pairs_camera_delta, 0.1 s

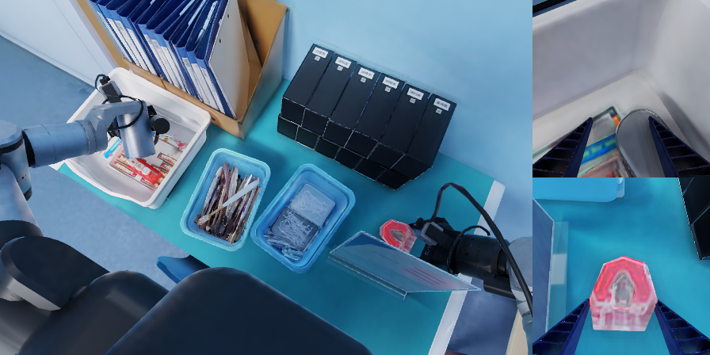R 349 159 823, -53 -4 85, 51 -81 28, 79. L -403 -176 956, -43 -28 86, 82 -52 24, 72. Camera 867, 0 -32 -95

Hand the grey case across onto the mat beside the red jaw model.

R: position x=+3 y=-4 z=-14 rotation rx=+0.1 ry=+0.0 rz=-0.1 grip=+1 | L: position x=+3 y=+1 z=+0 rotation rx=-1.8 ry=+0.5 rz=-2.8 grip=-1
